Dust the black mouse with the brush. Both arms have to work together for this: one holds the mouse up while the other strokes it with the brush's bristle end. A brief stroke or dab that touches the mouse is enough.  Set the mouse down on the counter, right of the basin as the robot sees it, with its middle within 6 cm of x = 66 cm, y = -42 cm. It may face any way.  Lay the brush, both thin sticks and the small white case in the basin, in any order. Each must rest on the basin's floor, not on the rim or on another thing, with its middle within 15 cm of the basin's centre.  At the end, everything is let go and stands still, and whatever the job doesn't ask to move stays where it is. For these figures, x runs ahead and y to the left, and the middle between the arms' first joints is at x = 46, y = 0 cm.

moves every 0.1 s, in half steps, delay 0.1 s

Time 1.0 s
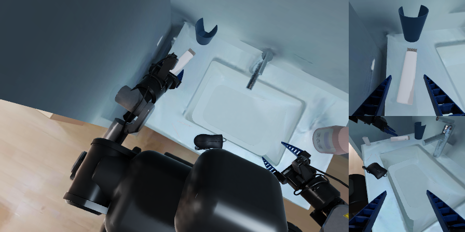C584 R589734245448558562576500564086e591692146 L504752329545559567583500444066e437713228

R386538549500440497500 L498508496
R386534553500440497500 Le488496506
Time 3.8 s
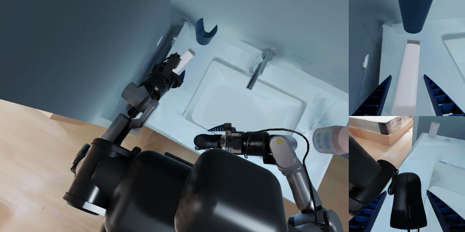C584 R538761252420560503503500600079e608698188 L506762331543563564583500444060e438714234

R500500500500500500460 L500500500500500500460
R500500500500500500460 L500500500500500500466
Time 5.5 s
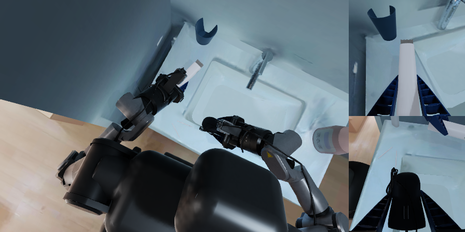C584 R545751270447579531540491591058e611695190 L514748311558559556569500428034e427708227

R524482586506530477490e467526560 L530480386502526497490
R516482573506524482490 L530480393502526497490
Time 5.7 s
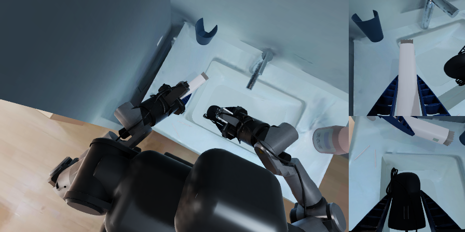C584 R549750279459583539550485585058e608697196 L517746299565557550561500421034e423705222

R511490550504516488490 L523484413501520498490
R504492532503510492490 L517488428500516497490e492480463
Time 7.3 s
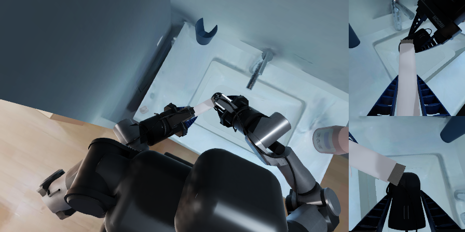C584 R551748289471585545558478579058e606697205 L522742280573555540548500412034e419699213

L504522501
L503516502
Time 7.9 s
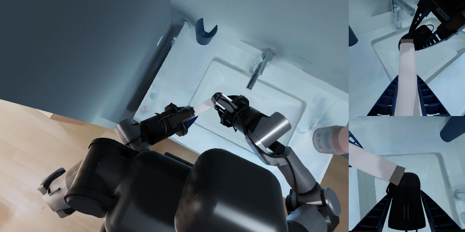C584 R551748289472585545558478578058e606697205 L522746281574554540548500412034e419700214

L485522514
L486520512
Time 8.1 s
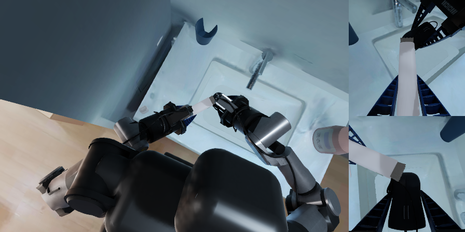C584 R551748289472585544558478578058e606697205 L521748282574554540547500412034e419700215

L493512507
L495508504
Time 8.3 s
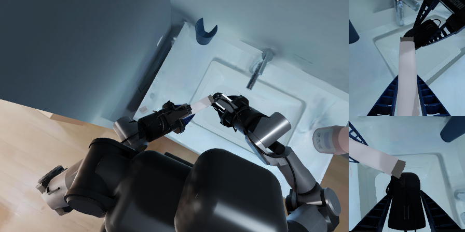C584 R551748289472585544558478578058e606697205 L520750283574554540548500412034e418700216

L497504500
L497504500
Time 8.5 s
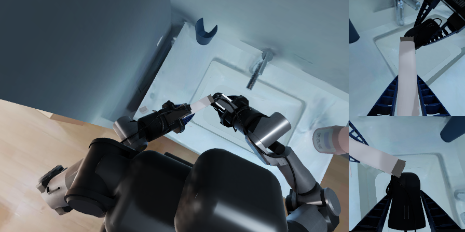C584 R551748289471585544558478578058e606697204 L520750284574555540548500412034e418700216

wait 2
R510500490502504504490
R521500478503506507490
R545504454502512511490
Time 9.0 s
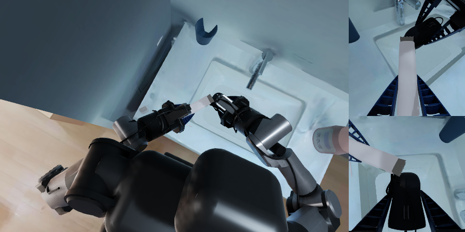C584 R552747288470584546559479578058e607697201 L520750284573555540548500412034e418699216

R569506438501518513490
R587512420500524517490 L516506502499502502490
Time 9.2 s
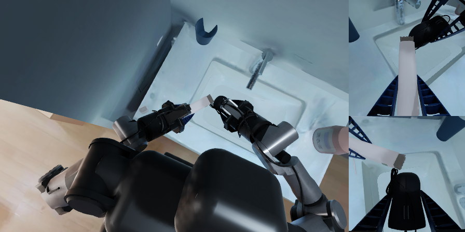C584 R556747284468581549564481575058e610695193 L520750284573555540548500412034e418700216

R594510410500526520490 L529514504498504503490
R603514401499526519490 L560528506498510503490
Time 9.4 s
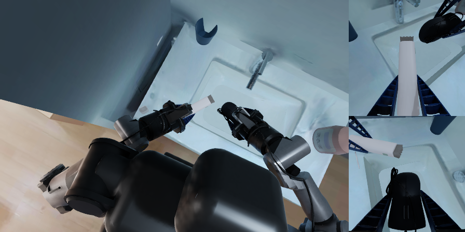C584 R563746276465577553571485569058e614690180 L521752284573556539547500412034e420701218

R601516400499526519490 L583544508498514506490
R601518400499526519490e505394393 L605552508498518506490
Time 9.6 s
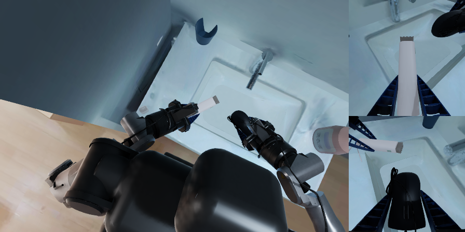C584 R572746268463573557577490563058e616681166 L528756284573559535543500410034e425706222

R594520403497524518490e498400420 L615556508495520507490
R567518434496518509490 L570532506498514503490
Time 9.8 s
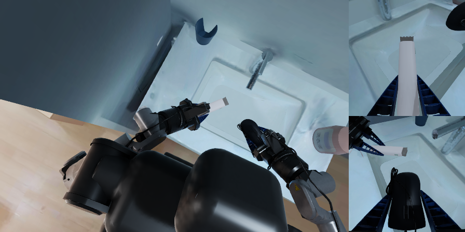C584 R580747259462569561583496556058e617671157 L538762285573561529537500407034e433711228

R568520433498518503490 L571534504499510504490
R547510455500510503490 L546530504499504504490
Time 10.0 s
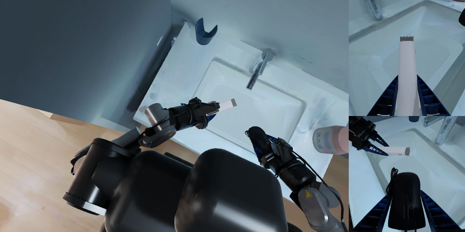C584 R587747253463568563586499551058e616665152 L545766286574563526533500406034e439714234

R565518433498516503490 L572534502498508503490e557512548
R580510422505518503490 L589558507498510506490e577510567
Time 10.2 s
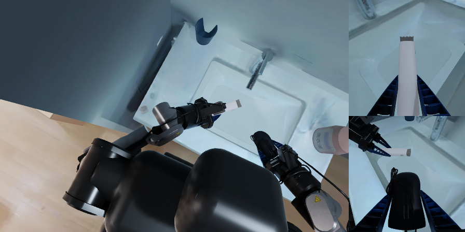C584 R591748248464567565588499548058e613664147 L551770286573564523531499405034e445716237

R598520401503526502490 L610564505500512507490
R598518401503526502490 L594558503500510507490
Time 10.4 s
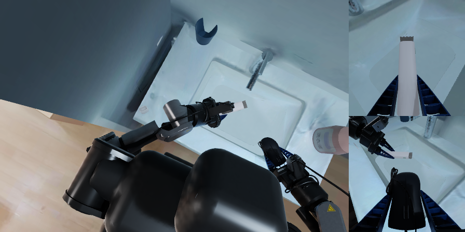C584 R599749240468565569590499543058e605666140 L560777286572566520528499404034e453717244

R595516401503524502490 L581550504498510506490e582488561
R594514407505522503490 L552542503499506502490e552486554
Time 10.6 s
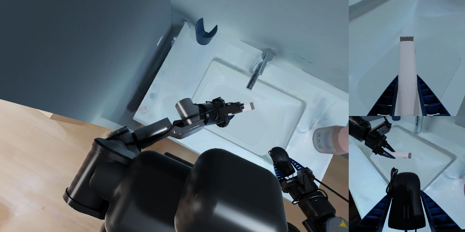C584 R609750231473563573594499535058e597668134 L569783287571568517524499403034e462717249

R588514411505520503490 L528536505
R568526433502516501490 L510530500
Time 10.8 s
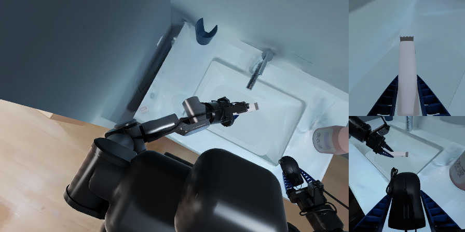C584 R615751224476561575595500530058e593670132 L573786287571569516523499403034e467715253

R549538456502512501490 L507520497
R525538479 L506508499500500500522e503494520
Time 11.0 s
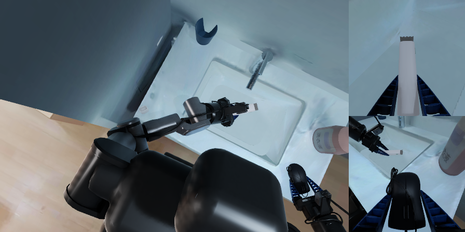C584 R624754216481560578597500524058e591674132 L574790287571569516523500403034e469715255

R511536491 L504500498500500500522e498492523
R502526497 L502496501503502500519
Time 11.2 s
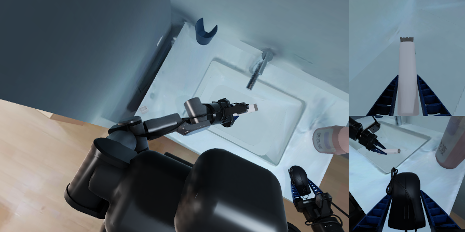C584 R626758214482559578598500522058e591677134 L575791287571569516523499403043e469714256

R501522496
R501512496498498499525
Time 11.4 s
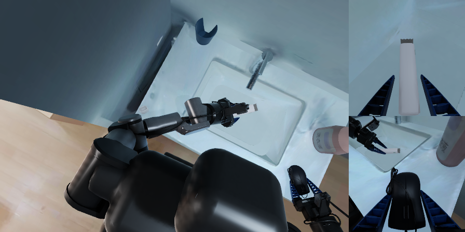C584 R626760215482559579598500522058e591679135 L574791287571569516523499403054e469714257

R501506496498498499525
R500504493498500499521 Le498496513
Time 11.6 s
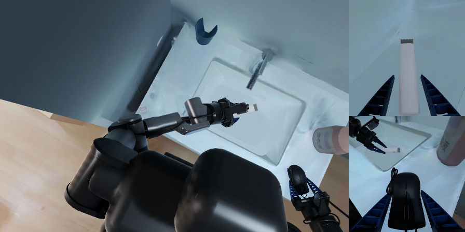C584 R626761215482559579597500522070e591679136 L575791287571569516523499403054e469714258

R500504493 Le498496513
R500504493
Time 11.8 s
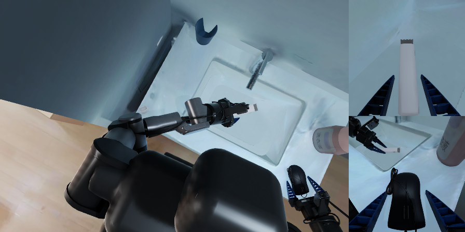C584 R626761215482559579598500522082e591679136 L575791287571569516523499403054e469714259

R500504493
R500504493
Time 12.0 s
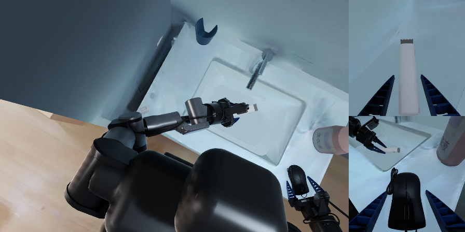C584 R626761215482559579598500522082e591679135 L575791287571569516523499403054e469713259

R501502496
hold
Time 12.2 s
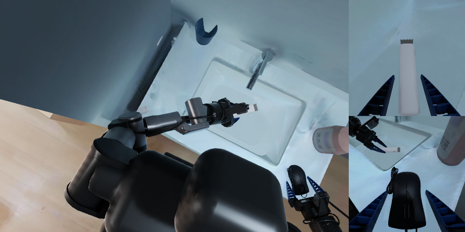C584 R626761214482560578598500522082e591679135 L575791287571569516523499403054e469713259

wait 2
R501484498499496502500 L491486499500496500500
R501468498499494502500 L482472497501494498500
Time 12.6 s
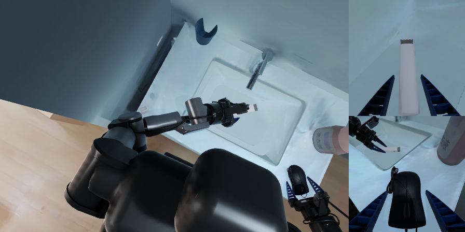C584 R626761214482560578597500523082e591679135 L575790287571569517523500403054e468714259

R490436507498486499460 L457450499502486497500
R475414514497480498460 L436432501502480494500
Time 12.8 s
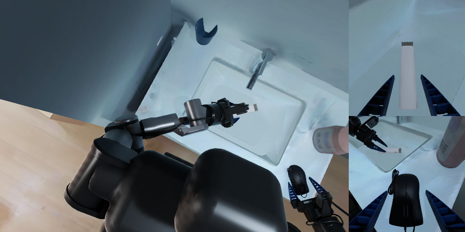C584 R626757214479560577597501525075e592676134 L572786287571568519526501403054e464715256

R438440542495476497460 L413424509501476491500e403506443
R403478563495474497471 L396428519503476492500
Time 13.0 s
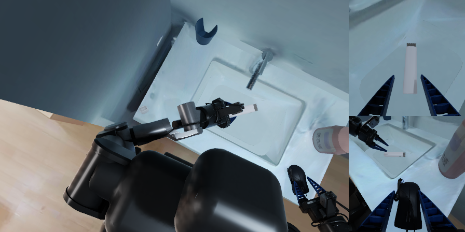C584 R623749217475562575595500532043e594670133 L566777287571565525533501406054e455716250

R383496574496472499483 L388432523505476493500
R385498575496474499494 L388432523503474492500
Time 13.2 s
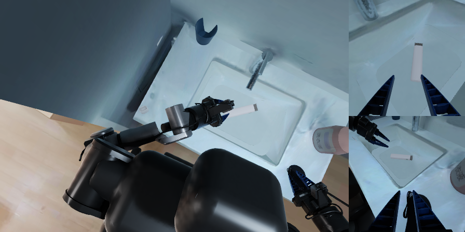C584 R612747224469564571591500540024e596667133 L555770290571563532541501409054e445715245

R384498577497474498500 L384436521502474494500e429478403
R382498576497474498500e550504540 L380440517502474494500e438470391
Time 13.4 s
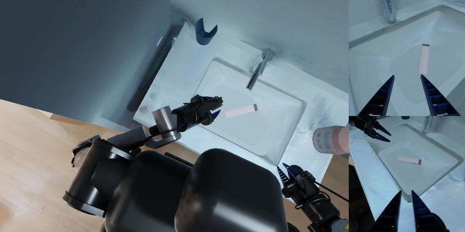C584 R601748231464565566588500548021e600666135 L544762292570560540549501413054e437713237

R380498572497474498500e556512555 L374450511502472494500
R379498573498474499500 L370456506502474497500
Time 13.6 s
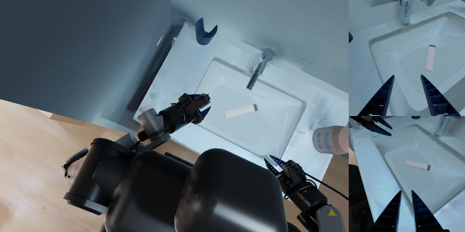C584 R590748238459567562584501555021e606666140 L532756294567557547557501418054e430710226

R376502566497470498500 L368466499500474500500
R376504564497468493500 L366472495500476500500e458426397
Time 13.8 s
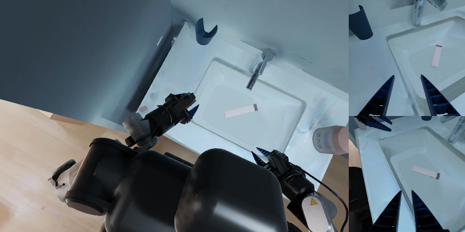C584 R578749245455569557579501561021e611669147 L519751294564556553564501423054e423704218

R374506560497468490500 L365478489502476501500e469416392
R369506559497470490500 L361480489500472500500
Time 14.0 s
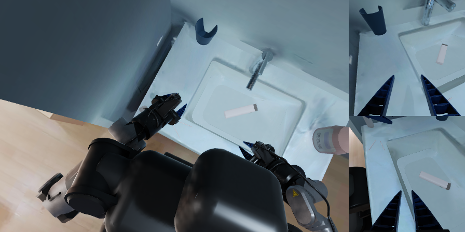C584 R566751250451572549572501570021e614676156 L506748294560555559570501428054e419696208

R368506558496470492500 L369490473500476500500
R367508555497470493500 L376500463499478502500
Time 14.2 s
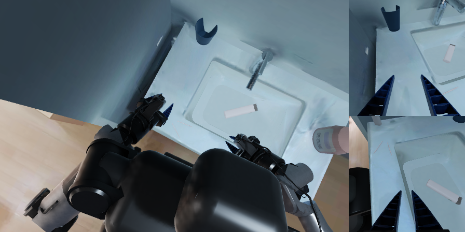C584 R553753255450575542565500576021e611687166 L493745292554554564576501435054e415686200

R373512550497472493500e436594617 L400512458499480502500e500418438
R378514543496474492500e429574616 L421518459499484502500e509436453
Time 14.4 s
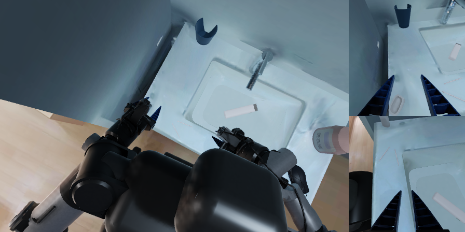C584 R540754260448578536556500583021e606697177 L482745289550553568580501441054e413677193

R397510537495478494500 L446516469497488500500
R416506528496480495500 L462510478499492502500
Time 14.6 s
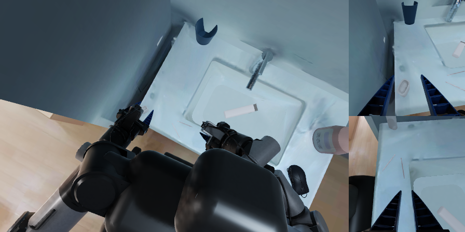C584 R531756263448579531551500586021e601704185 L476746286547553571583501444054e414672190

R446506520498488496500 L481504489
R463504513500492497500 L492506494
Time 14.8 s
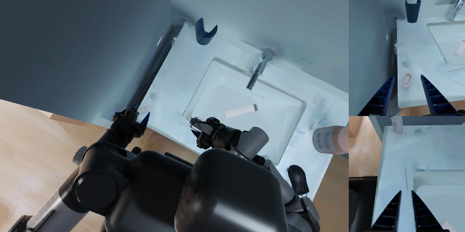C584 R521757266447581526544501590021e595707195 L472747283545553572585501447054e414669188

R484504506
R493500503e505494513
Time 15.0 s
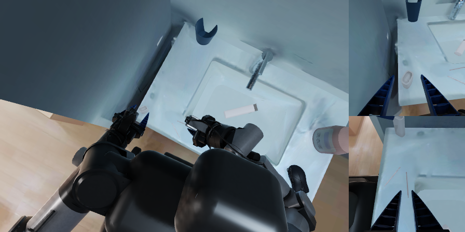C584 R519757267447581524542500591021e594708199 L472747283544554572585501447054e415668188

Re509494509
hold
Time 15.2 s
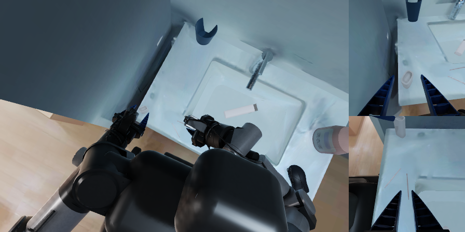C584 R518757268447581524542500591021e594707199 L472747283544554572585501447054e415668188

hold
hold
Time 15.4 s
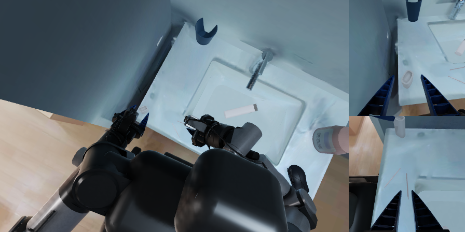C584 R518757268447581524542500591021e594707200 L472747283544554572585501447054e415669188

R493512503 L502510504493500503500
R487522508 L501520508489500505500
R481526509 L504522515493500503500
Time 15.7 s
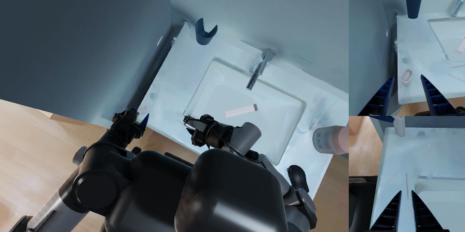C584 R518759268447582524542500591021e593707200 L472749283543557570585501447054e415670188

R483524510498500499500 L507526515
R488516506e494500515 L508528513
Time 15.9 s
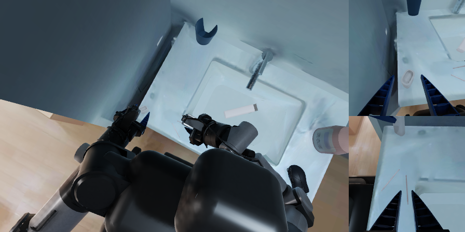C584 R516761269448582524542501591021e592708201 L472751285543558569585501447054e415673189

R492508504 L509528511
R497506500 L506526509
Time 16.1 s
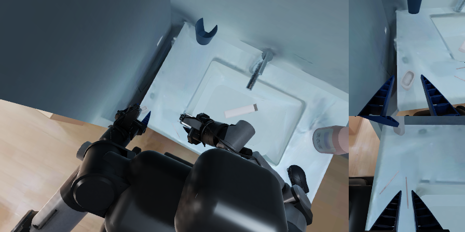C584 R515763270448582524542501591021e591708202 L473754286543558569585500447054e416676190

R499508502 L504522508
R497508500 L504510505
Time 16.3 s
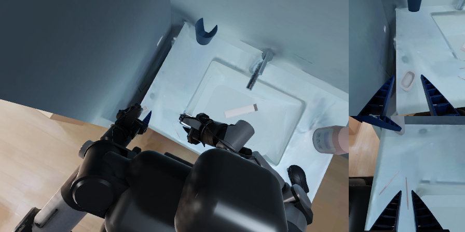C584 R514763270448582524542501591021e591708202 L473757287543559569585500447054e416678191

R498510499
R501510498
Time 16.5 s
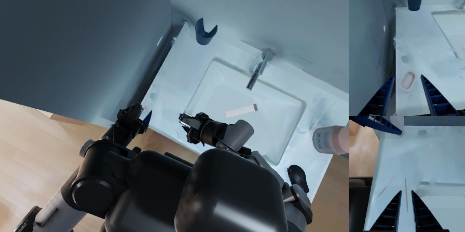C584 R514763270447581524542500591021e591708203 L474758287543559569585500447054e417679192

R502510497
R503510495
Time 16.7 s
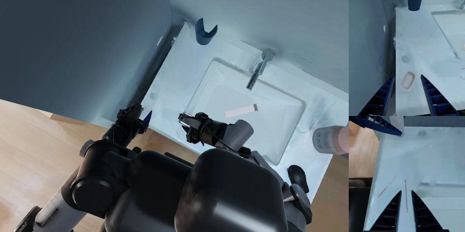C584 R513763271447581524542500591021e591708203 L474758287543559569585500447054e417679191

R503510495
R505510493
R505510493
R506510495
R506510495
R505508493500500497479 L500500500499500502460
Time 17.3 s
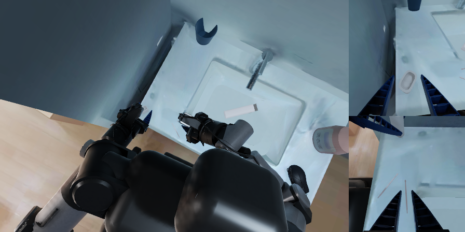C584 R513763271447581524542500591021e591708203 L474758287543559569585500447054e417679191

R505508493500500497479 L500500500499500502460
R506508495497500498491 L499500502500500500460
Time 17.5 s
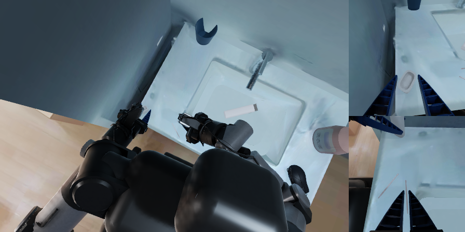C584 R513763271447581525542500591006e591708203 L474758287543559568585500447035e417679191

R508508496 L497500500500500500472
R508508496 L497500500500500500472
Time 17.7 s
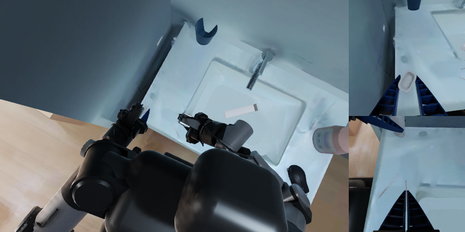C584 R513763271447581524542500591002e591708203 L474758287543559568585500447029e417679191

R507508497 L497500500500500500472
R507508497
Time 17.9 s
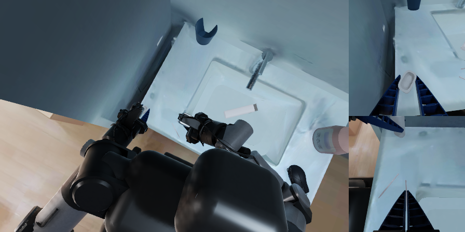C584 R513763270447581524542500591002e591708203 L474758287543559568585501447029e417679192

R507508497
R507508497
R507508497
R507508497
R507508497
R507508497
R514494498 L509490509500502500490
R520480500501504498498 L520480517500506500490
R550466506503506502498 L555466530500514500490
